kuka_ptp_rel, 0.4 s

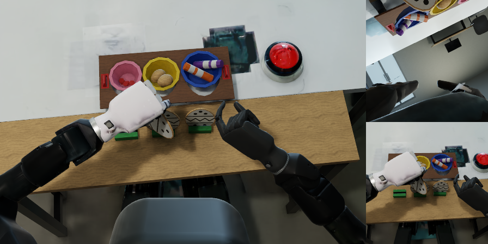R joints -24 -36 31 -14 -111 3 -25, 464 -104 205, 92 30 -24, -17 88 45, 25, tips -30 104 170, -35 150 183, -33 98 111, -53 109 113, -68 107 107. L joints -52 43 -38 -21 43 -5 -16, 433 53 249, 39 -19 -90, 43 -83 36, 0, tips -25 137 115, -18 167 117, -5 129 78, 15 132 75, 29 136 74. Camera 20 3 1215, 37 0 -93, 0 -100 0

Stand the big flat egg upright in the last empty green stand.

R: PTP_REL {A1 -1.90, A2 8.60, A3 -9.66, A4 0.52, A5 4.38, A6 3.95, A7 26.59}
R: GRIP(0.0)
R: SET_thumb({thumb_x 0.9, thumb_y 6.9, thumb_z -3.4})
R: SET_index({index_x 1.8, index_y -16.4, index_z -5.4})
L: PTP_REL {A1 13.16, A2 -1.89, A3 10.87, A4 3.81, A5 -15.32, A6 2.25, A7 14.73}
